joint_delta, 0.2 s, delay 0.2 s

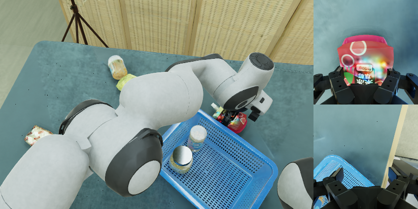R joints -16 -35 -12 -169 -10 135 14, 275 -386 188, 0 0 -100, -98 -20 0, 85. L joints -30 62 -18 -64 19 123 27, 573 -258 29, 0 0 -100, -86 52 0, 68. Camera 100 -41 857, 51 7 -86, 14 -99 0

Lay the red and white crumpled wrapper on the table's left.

R500500500500500500500499 L503483497491495490502460
